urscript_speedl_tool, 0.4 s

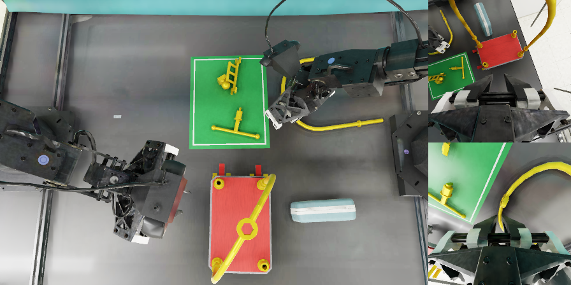R 160 663 228, -3 100 -1, 85 3 53, 7. L -79 507 18, 56 81 -18, -30 -1 -96, 30. Camera 680, -4 97 23, 100 4 0

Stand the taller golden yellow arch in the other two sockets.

speedl(in_tool([-0.010, -0.013, -0.126, 0.08, 0.12, -0.02]), a=5) # right
rq_move(255) # right
speedl(in_tool([0.000, 0.000, 0.001, 0.00, 0.00, 0.00]), a=5) # left
rq_move(135) # left
